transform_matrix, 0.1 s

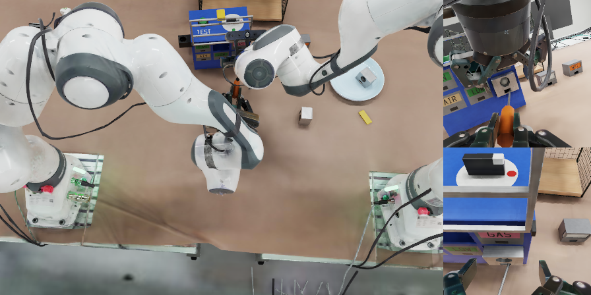R 406 -8 82, 64 8 -76, 13 -99 1, 78. L 296 8 68, 98 -6 -18, -11 -96 -26, 18. Camera -250 19 1061, 34 2 -94, 6 -100 0
right matrix: 0.757 0.134 0.640 0.406 0.107 -0.991 0.082 -0.008 0.645 0.006 -0.764 0.082; gripper: 0.078
left matrix: 0.152 -0.109 0.982 0.296 -0.276 -0.959 -0.063 0.008 0.949 -0.262 -0.176 0.068; gripper: 0.018

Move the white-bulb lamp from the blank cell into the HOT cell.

right matrix: 0.755 0.138 0.641 0.409 0.104 -0.990 0.090 -0.002 0.647 -0.001 -0.762 0.078
left matrix: 0.152 -0.093 0.984 0.295 -0.270 -0.962 -0.049 0.014 0.951 -0.259 -0.171 0.068; gripper: 0.000
